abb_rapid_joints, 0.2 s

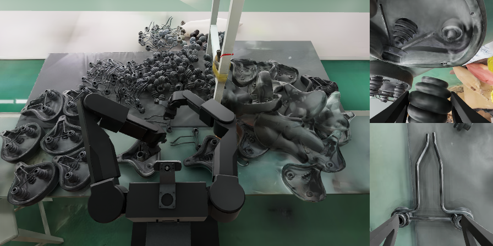R joints -78 8 91 -48 -74 44 51, 557 43 95, 3 42 -90, 100 -8 0, 72. L joints 104 -17 -126 120 115 39 -84, 272 145 144, -33 49 -81, -79 -61 -5, 47. Camera -151 -47 1166, 51 -2 -86, -1 -100 1
T_ROB_R: MoveAbsJ [-78.3,8.0,91.3,-47.8,-73.6,44.2,50.8], vmax, fine, tool0;
T_ROB_R: g_MoveTo 72.4;
T_ROB_L: MoveAbsJ [103.9,-17.4,-125.6,119.8,114.6,39.4,-83.5], vmax, fine, tool0;
T_ROB_L: g_MoveTo 47.4;

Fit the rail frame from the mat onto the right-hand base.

T_ROB_R: MoveAbsJ [-78.5,8.2,91.3,-48.1,-73.4,44.1,50.8], vmax, fine, tool0;
T_ROB_R: g_MoveTo 74.4;
T_ROB_L: MoveAbsJ [100.8,-15.4,-125.8,118.5,115.1,41.4,-82.7], vmax, fine, tool0;
T_ROB_L: g_MoveTo 30.2;
